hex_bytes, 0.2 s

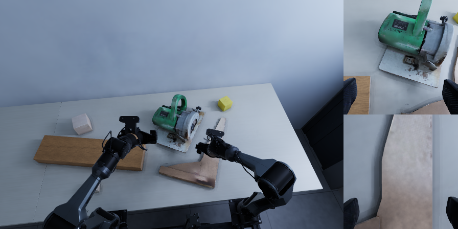R 185 966 412, 8 95 30, 96 1 -28, 98. L -129 777 419, 27 72 64, 96 -22 -15, 99. Camera 1053, -1 83 55, 100 2 0

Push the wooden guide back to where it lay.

7F27F67FF8008008000017FA7D67DC7F98187F7001
